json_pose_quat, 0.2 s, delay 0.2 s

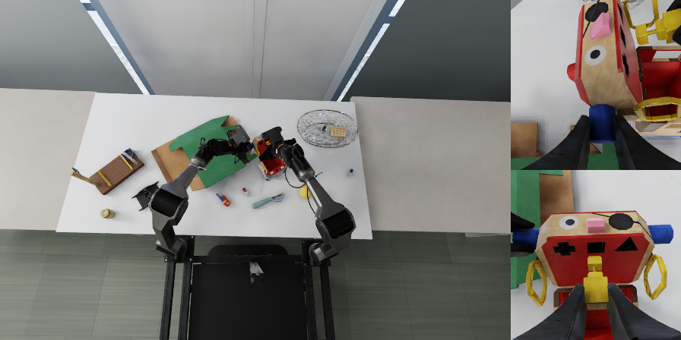R 414 -81 200, 49 25 -84, 50 -86 4, 17. L 431 15 163, 38 -63 -68, -86 -51 -1, 20. Camera 0 0 1108, 32 -2 -95, 3 -100 3
{"right": {"position": [0.414, -0.081, 0.200], "rotation": [0.056, -0.924, -0.256, -0.280], "gripper": 0.017}, "left": {"position": [0.431, 0.015, 0.163], "rotation": [0.193, 0.796, -0.456, 0.349], "gripper": 0.020}}

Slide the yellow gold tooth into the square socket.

{"right": {"position": [0.420, -0.080, 0.198], "rotation": [0.076, -0.920, -0.255, -0.289], "gripper": 0.003}, "left": {"position": [0.431, 0.015, 0.164], "gripper": 0.000}}
